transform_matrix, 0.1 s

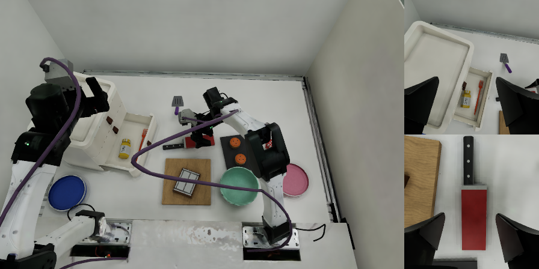R 377 -21 68, -11 67 -74, 99 15 -1, 80. L 341 297 377, 94 8 -33, 12 -99 11, 91. Camera -89 -42 963, 47 0 -88, 3 -100 2
right matrix: -0.105 0.988 -0.111 0.377 0.730 0.152 0.666 -0.021 0.675 -0.011 -0.738 0.068; gripper: 0.080
left matrix: 0.317 0.122 0.940 0.341 0.147 -0.986 0.078 0.297 0.937 0.113 -0.331 0.377; gripper: 0.091

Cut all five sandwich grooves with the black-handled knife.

right matrix: -0.113 0.987 -0.118 0.381 0.700 0.163 0.696 -0.020 0.706 -0.004 -0.709 0.067
left matrix: 0.317 0.122 0.941 0.341 0.147 -0.986 0.078 0.297 0.937 0.113 -0.330 0.378
